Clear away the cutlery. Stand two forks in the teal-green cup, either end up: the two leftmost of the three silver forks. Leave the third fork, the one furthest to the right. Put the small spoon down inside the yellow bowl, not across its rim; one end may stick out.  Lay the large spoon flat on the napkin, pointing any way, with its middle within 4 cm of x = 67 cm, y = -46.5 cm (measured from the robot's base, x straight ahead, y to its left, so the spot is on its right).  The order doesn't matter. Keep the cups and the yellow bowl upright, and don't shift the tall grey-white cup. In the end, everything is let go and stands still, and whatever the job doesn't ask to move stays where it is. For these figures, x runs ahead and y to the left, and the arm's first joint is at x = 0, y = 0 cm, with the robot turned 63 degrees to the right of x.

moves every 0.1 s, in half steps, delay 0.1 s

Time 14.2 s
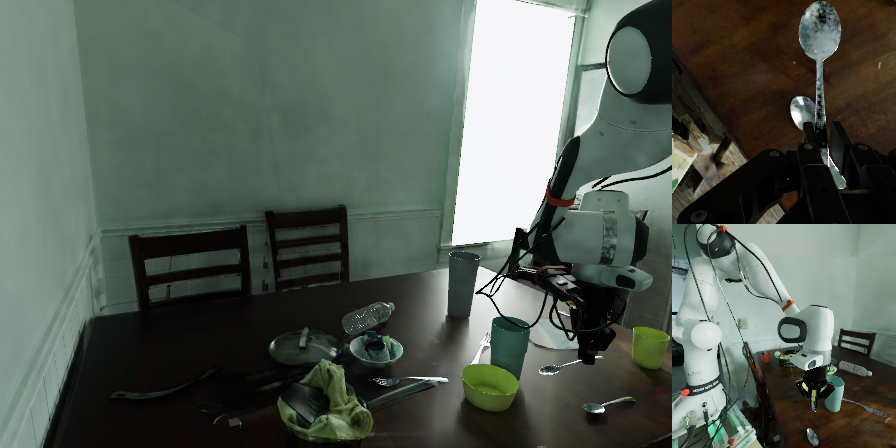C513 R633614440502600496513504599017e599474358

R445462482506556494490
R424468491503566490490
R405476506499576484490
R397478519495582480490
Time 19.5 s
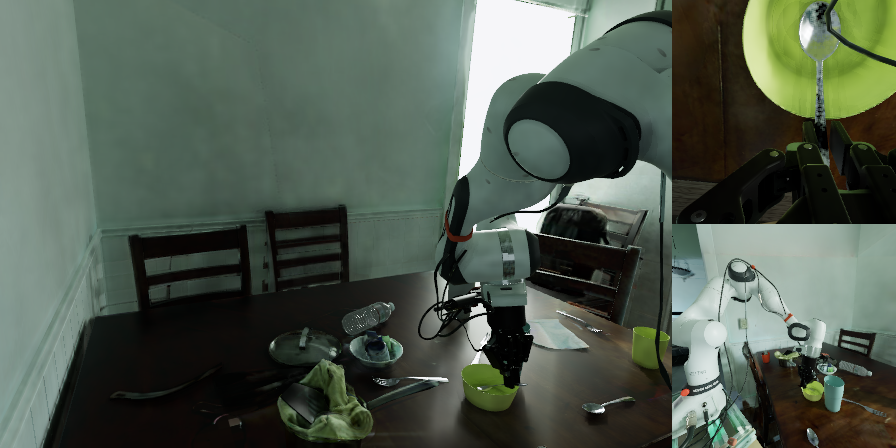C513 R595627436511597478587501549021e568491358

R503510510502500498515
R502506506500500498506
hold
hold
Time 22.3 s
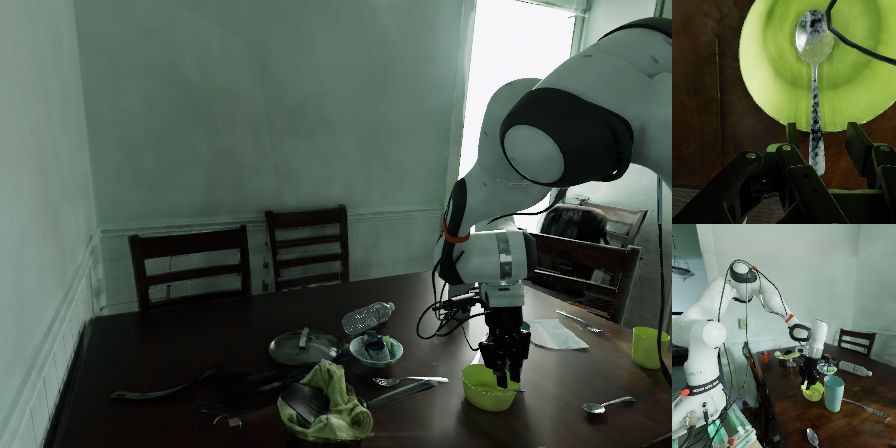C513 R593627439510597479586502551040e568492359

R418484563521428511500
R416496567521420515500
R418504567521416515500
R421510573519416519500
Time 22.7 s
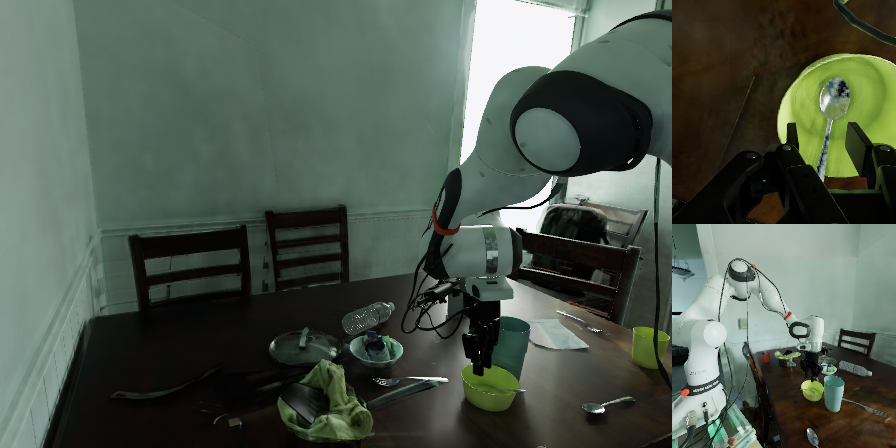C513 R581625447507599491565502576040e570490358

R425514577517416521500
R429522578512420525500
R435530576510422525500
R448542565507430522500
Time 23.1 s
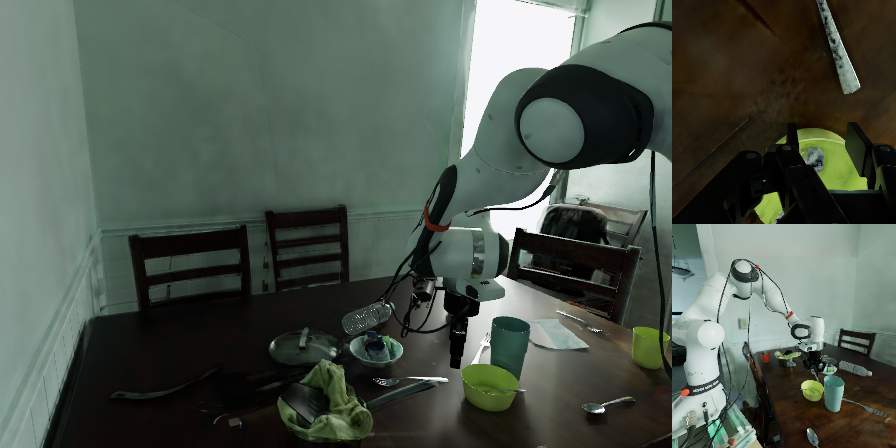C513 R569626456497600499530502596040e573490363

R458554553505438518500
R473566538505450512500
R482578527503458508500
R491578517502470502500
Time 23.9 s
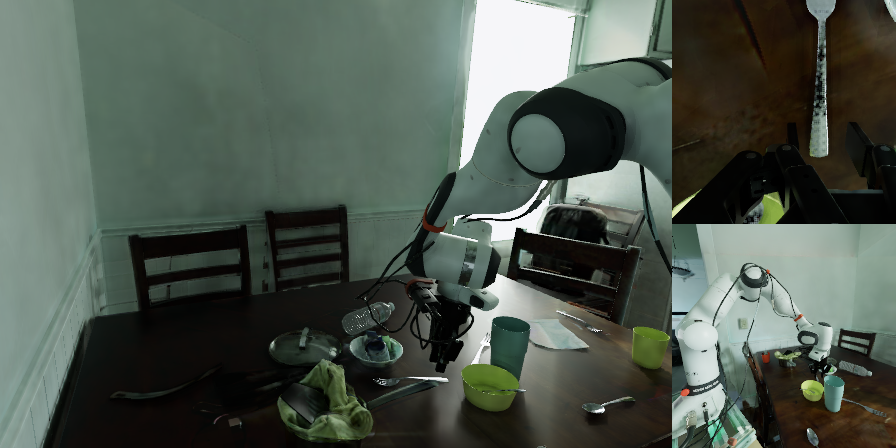C513 R563634464483598498493501600040e577495374

R500534506502494496500
R502532504
R504524504
R502514502
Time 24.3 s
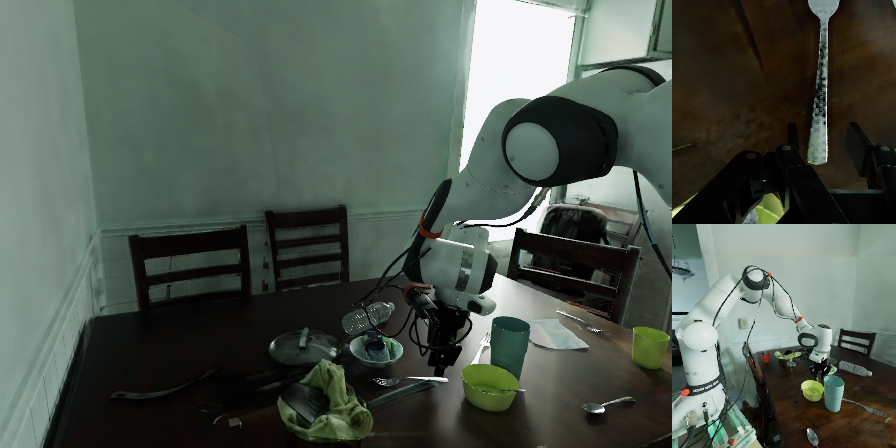C513 R562637465484599498490500600040e575497375

R500504502
R498496502
R498492500
R500492498
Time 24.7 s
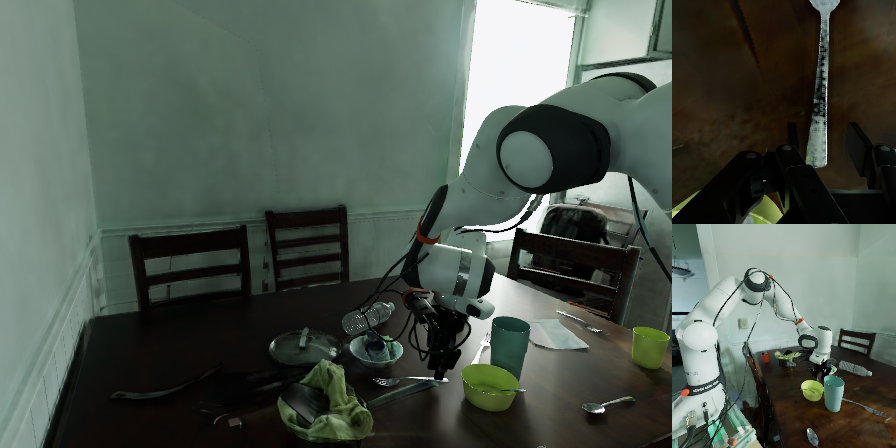C513 R562639465485599499490500599040e574499376

R500494496
R500494494
R500494494
R500494494
R500494494
R500496494
R500496494
R503498492
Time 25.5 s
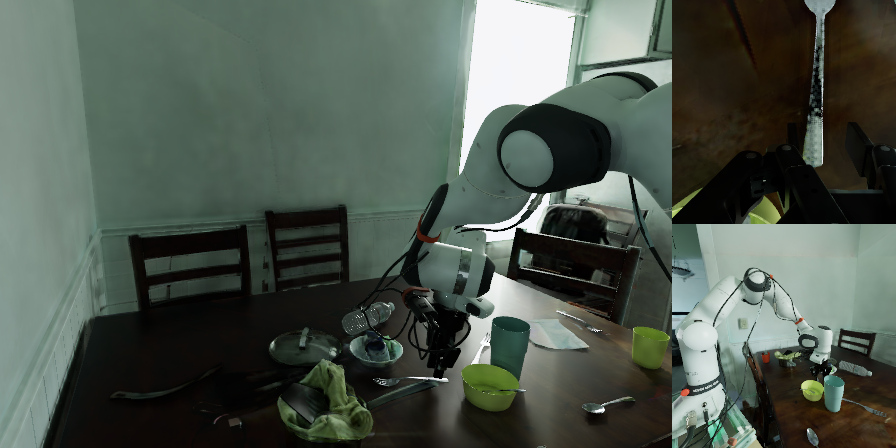C513 R562639466484599499490499599040e575499376

R503500492
R500500494
hold
hold
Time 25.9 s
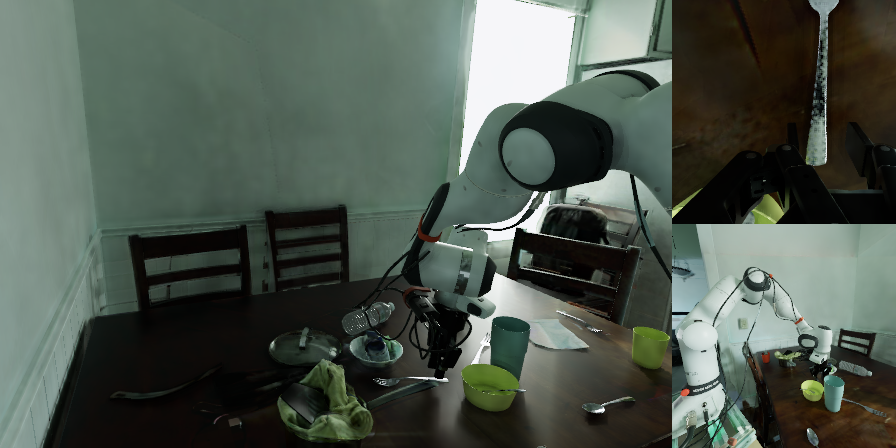C513 R562638465484599499490500600040e575498376

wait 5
R500506502
R498512502
R498514502
R498520504
R500524506
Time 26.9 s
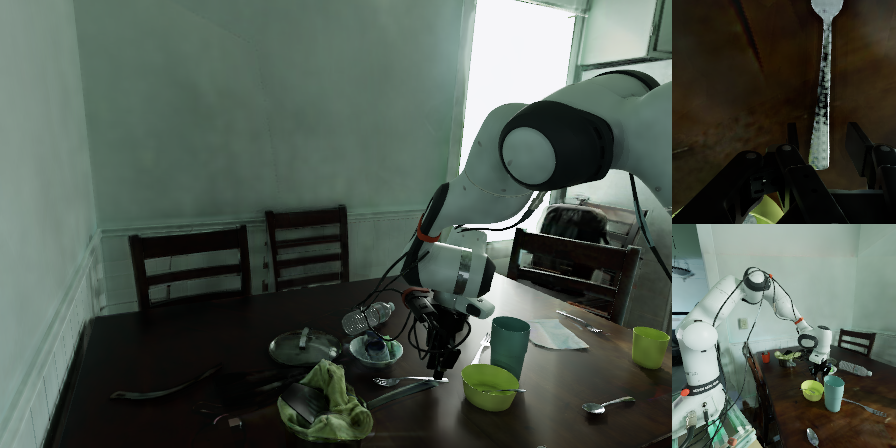C513 R561639464484599498490500599040e575498376

R501526508
R503526510
R503526512
R503526516
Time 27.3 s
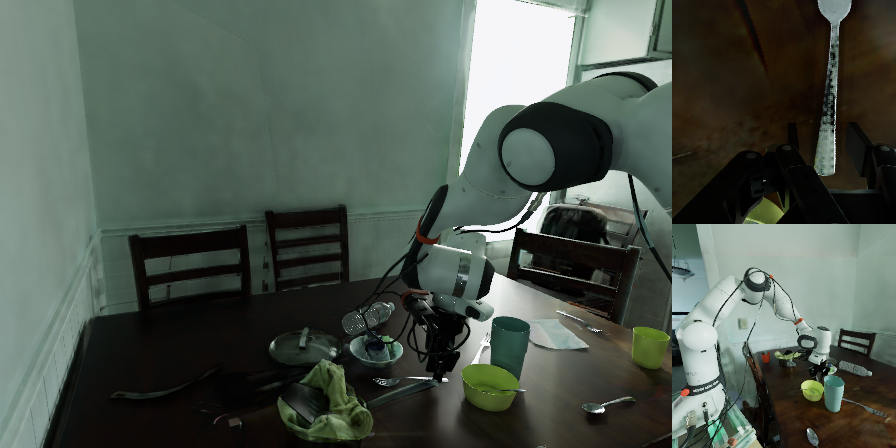C513 R561640463484599497489501599040e575499376

R503526518
R503526520
R503526522
R500524524
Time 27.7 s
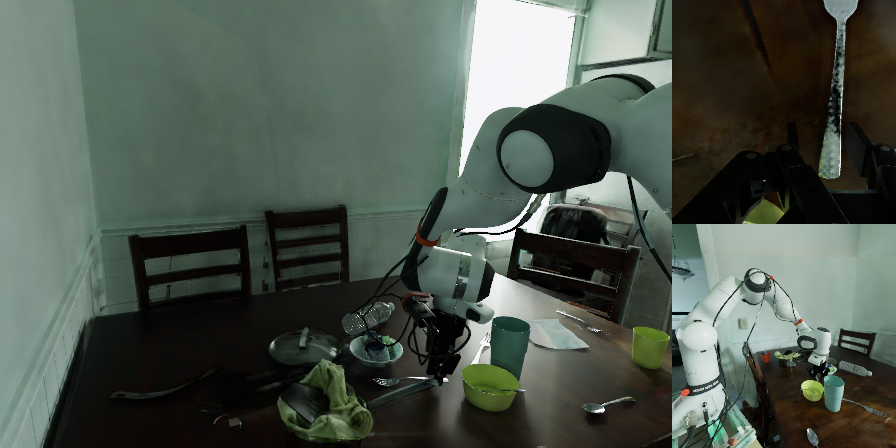C513 R561641463484599497489502599040e575499377

R500524526
R498526526
R500526526
R500528526
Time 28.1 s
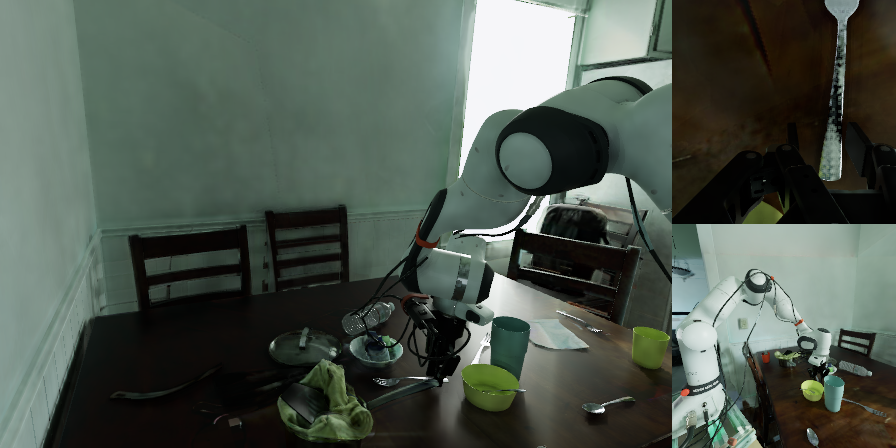C513 R561642463484599497489502599040e574500377

R500528526
R500526528
R500526528
R498526528
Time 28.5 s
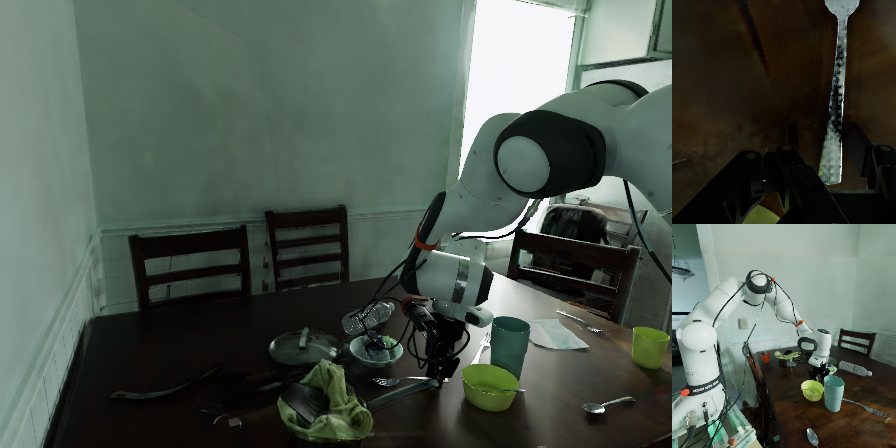C513 R561643463484599497489502599040e574501378

R498528526
R500500500500500500500
R500500500
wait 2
R500500500500500500460
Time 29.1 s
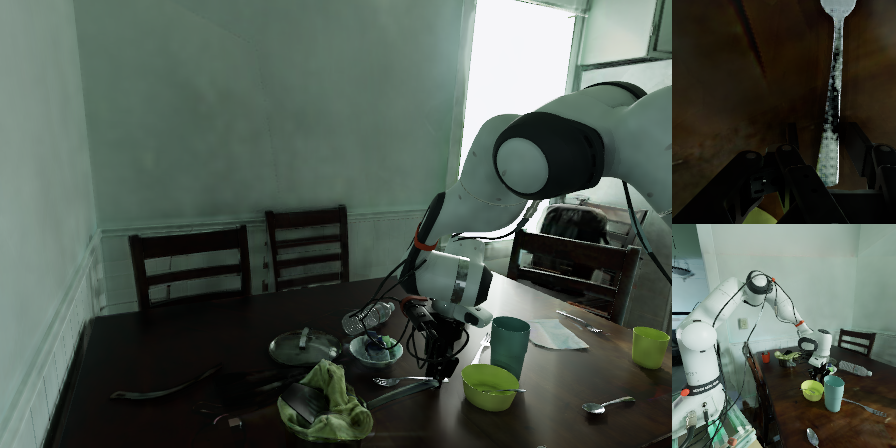C513 R561644464484599497489502599040e574501378

R500500500500500500460
R500500500500500500463
R502502498500500500472
R502502498500500500482
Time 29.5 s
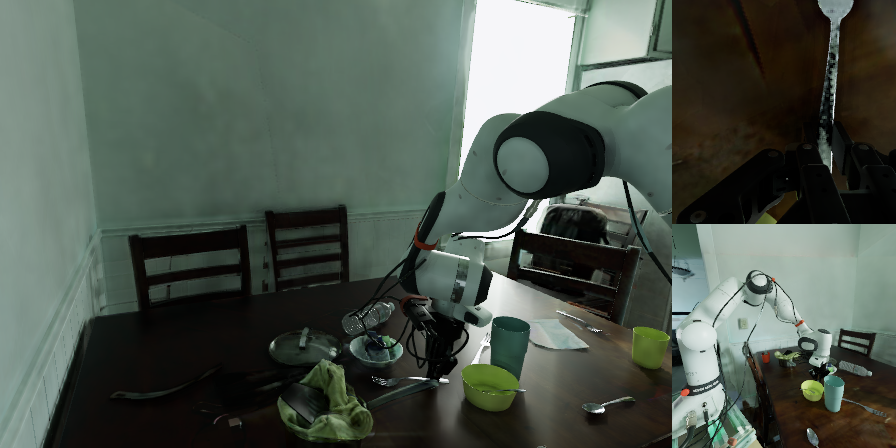C513 R561643464483599497489501599016e574501378

R502502498500500500486
R502502498500500500486
R502502498500500500486
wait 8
R500488498
R500474496
R502424498501498490490
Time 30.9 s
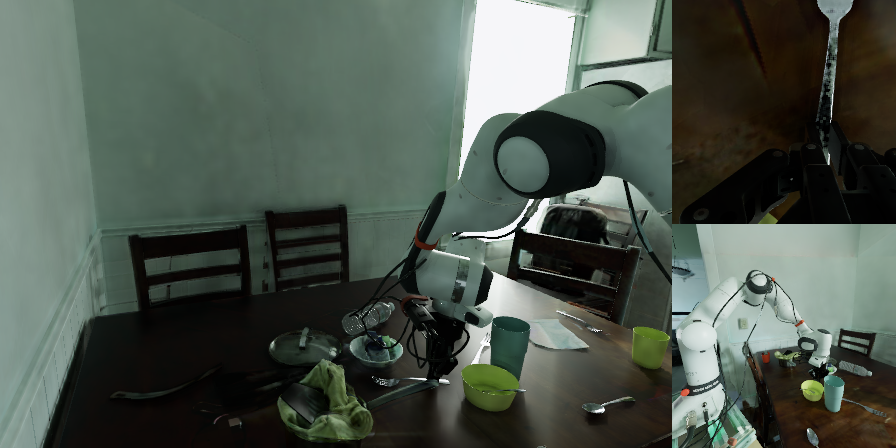C513 R561643463483599497489501599013e574500377

R502374504503496480490
R505330510505494458490
R509306511508492440490
R523302510513492429490
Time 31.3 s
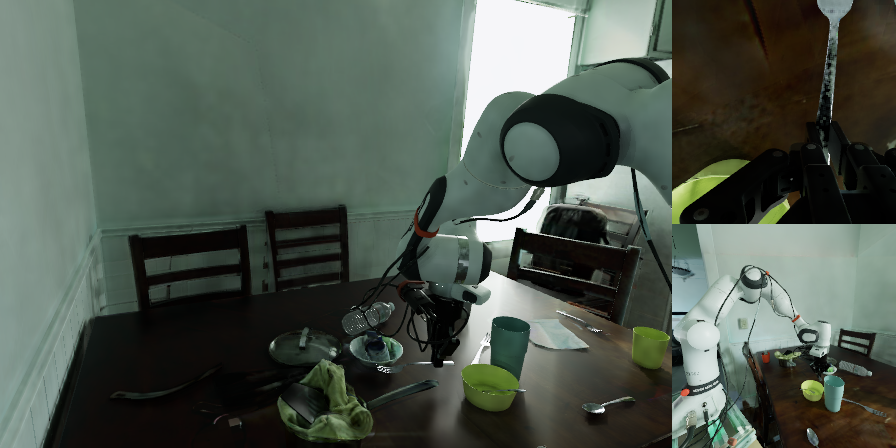C513 R563629465497600498485502599013e573495370

R535308516517490421490
R558320526521490417490
R580328535524490415490
R604340539528490414490
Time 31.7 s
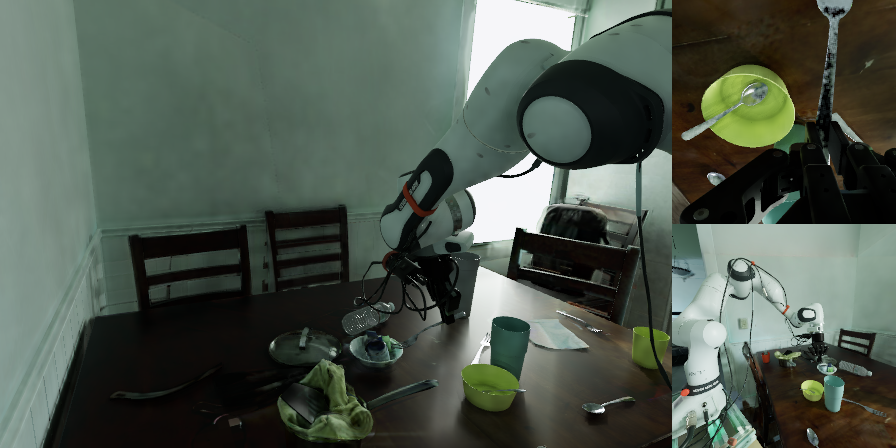C513 R569602464534594504478503597013e570488356

R622348542530488412490
R636362543532488410490
R644374537534486410490
R646390533536486414490
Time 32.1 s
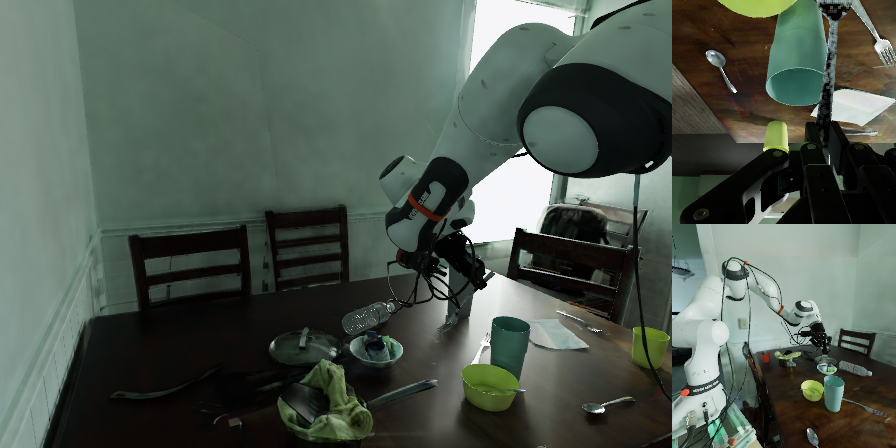C513 R588582467567572516473504596013e565489347

R640398533537484416490
R616414534532482434490
R594426532529484448490
R550446531522486465490
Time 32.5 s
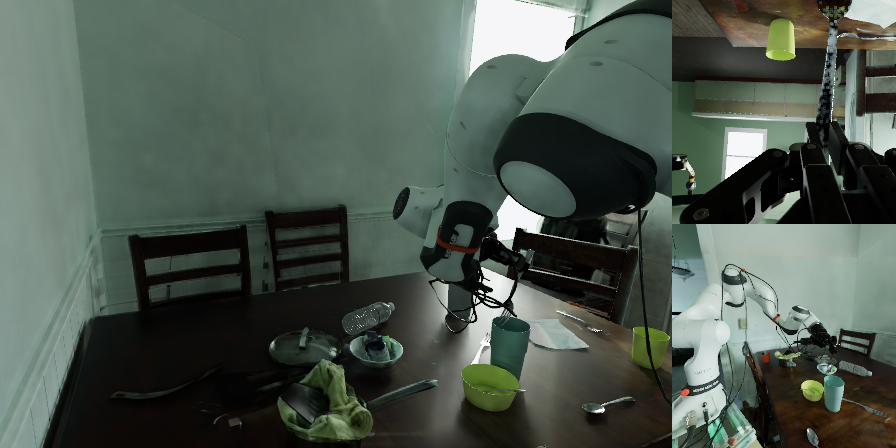C513 R611572468587542526470504595013e558496341

R518460529517488479490
R492474530515490487490
R480480529513490491490
R476480531512490493490
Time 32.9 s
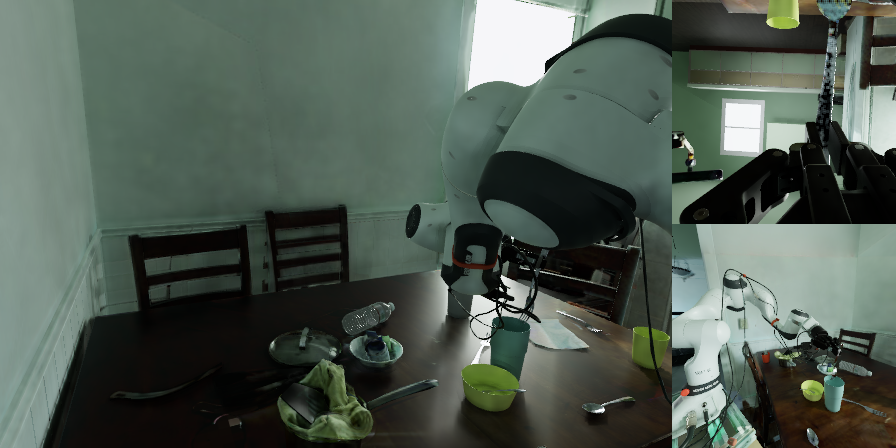C513 R618571468590533529469504595013e554500340

R476480529510490495490
R478480529510490495490
R478480529510492495490
R478478529510492495490
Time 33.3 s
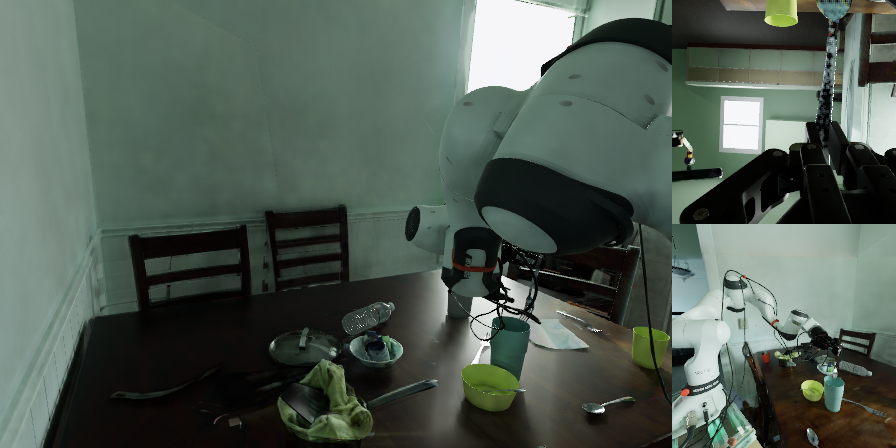C513 R618571468590532529468503595013e553501340

R478478529510492495490
R480480525508492495490
R485484519504494496490
R491488511
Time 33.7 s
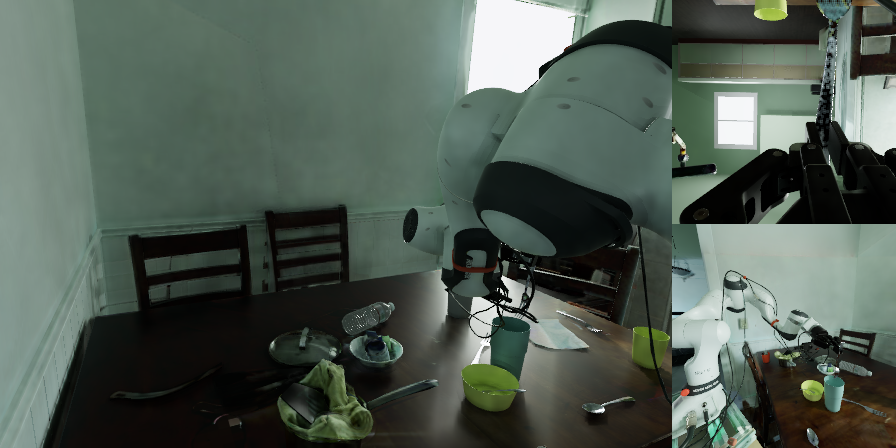C513 R616569470590529533465501594013e553502339

R498494506
R500496502
hold
hold
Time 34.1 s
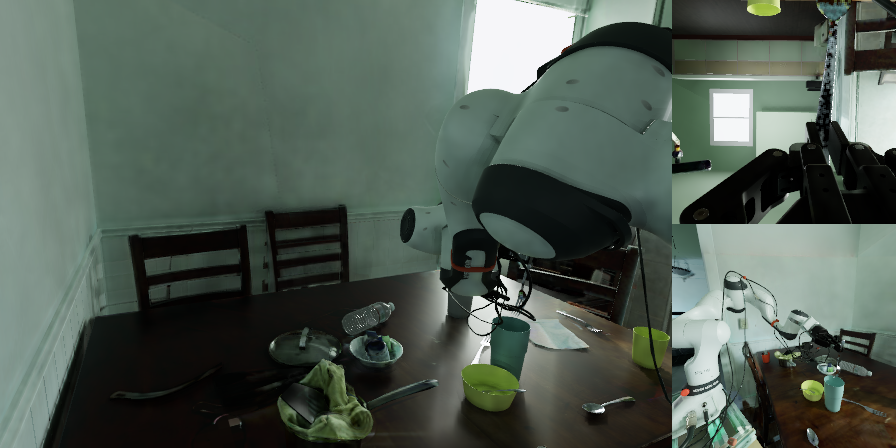C513 R615568471590528534464500593013e552502340

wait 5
R502514500
R502528500
R502560500
R502590500
R502610500
R504618500
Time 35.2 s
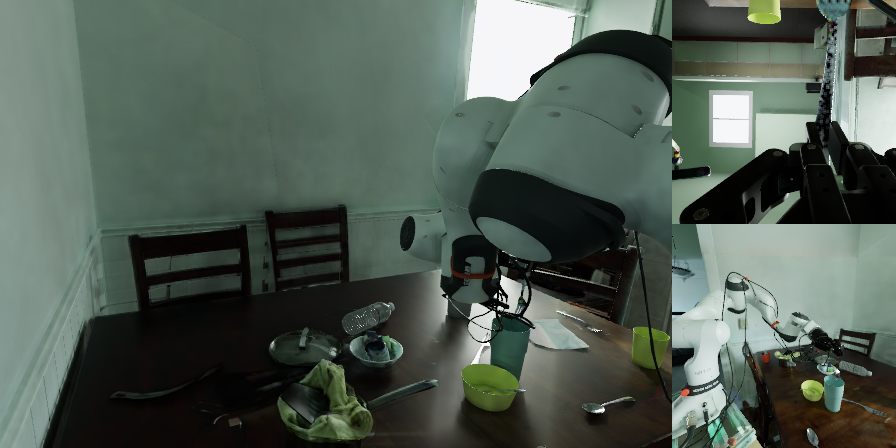C513 R615575471589529534464501593013e551504341

R504616502
R502612502
R500600504
R500590506
